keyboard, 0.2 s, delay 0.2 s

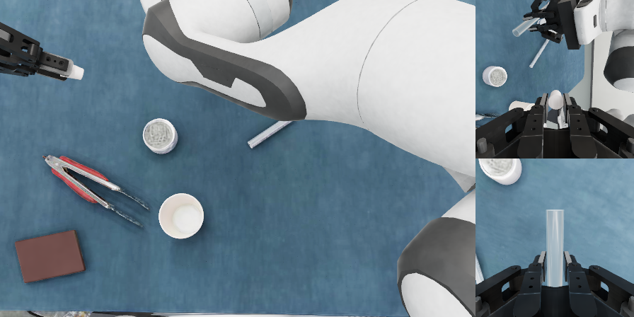R -65 756 349, -5 100 -2, -42 0 91, 20. L -249 573 232, 84 53 -12, 52 -85 -7, 19. Camera 866, -2 98 19, 100 2 0

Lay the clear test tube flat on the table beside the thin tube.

R> a5 r18 s15 k2 e5 j4 x20 L> d6 f2 x19
